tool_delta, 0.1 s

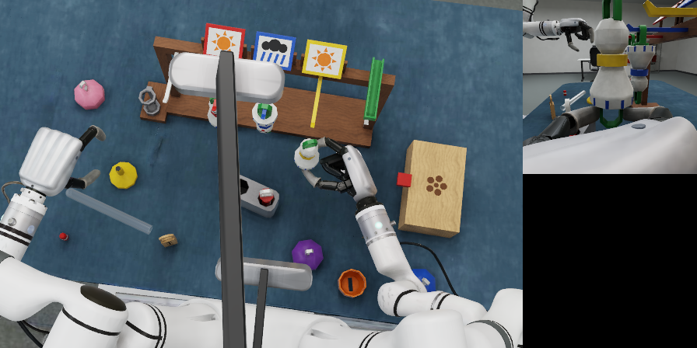R 87 1211 352, -98 -3 22, 22 0 98, 25, tips -1 95 124, -16 118 151, -14 79 81, -30 80 71, -46 83 61. L -293 1113 334, 62 74 27, 21 -49 85, 54, tips 2 82 134, 19 131 150, 18 80 81, 34 81 71, 54 79 71. Camera 1354, 0 97 26, 100 0 0

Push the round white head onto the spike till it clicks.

R500507501495500500475t500499501i500500500 L501501500500500500506t500500500i500500500
